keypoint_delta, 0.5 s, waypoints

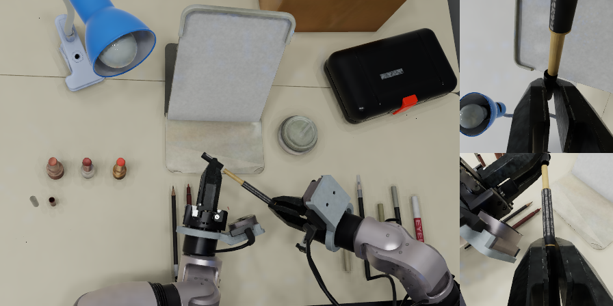R 247 741 159, -71 58 41, 54 6 84, 9. L 151 745 215, 12 -22 97, 9 97 21, 9. Camera 874, 22 93 29, 97 -23 0

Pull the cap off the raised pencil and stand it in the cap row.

R503499498504502507495501493 L491496449483495501478513505
